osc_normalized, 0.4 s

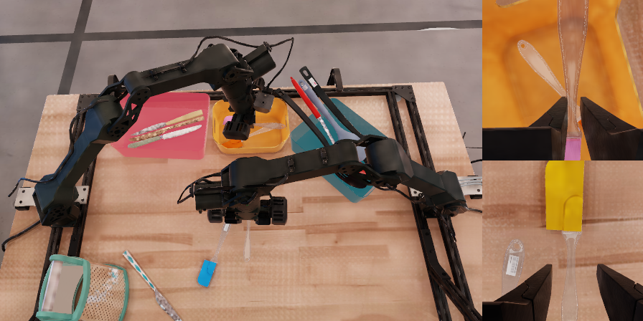R -27 0 43, -2 -2 -100, -7 -100 2, 31. L 228 -15 82, -4 -27 -96, -96 29 -4, 8. Camera -291 3 902, 45 1 -90, -2 -100 -2

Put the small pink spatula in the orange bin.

[0.001, -0.005, -0.145, 0.000, 0.000, 0.000, 0.22, -0.009, 0.005, -0.194, 0.050, 0.027, -0.009, 0.37]
